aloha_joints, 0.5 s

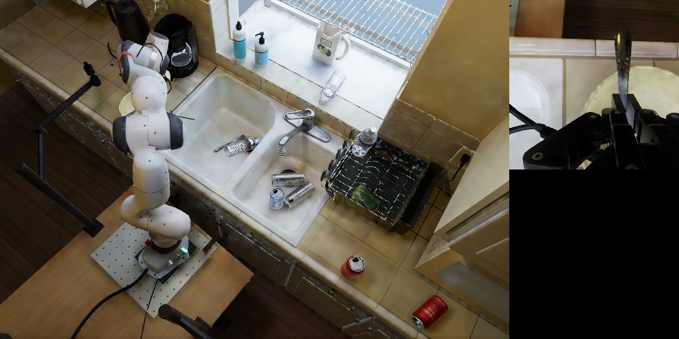R joints 20 19 28 -99 18 97 39, 312 465 113, -54 9 -84, -4 99 13, 10. Camera -112 -551 1417, 35 29 -89, 64 -77 0
[0.351, 0.323, 0.487, -1.733, 0.317, 1.697, 0.683, 0.11]

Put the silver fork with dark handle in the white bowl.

[0.390, 0.448, 0.494, -1.710, 0.362, 1.779, 0.772, 0.00]
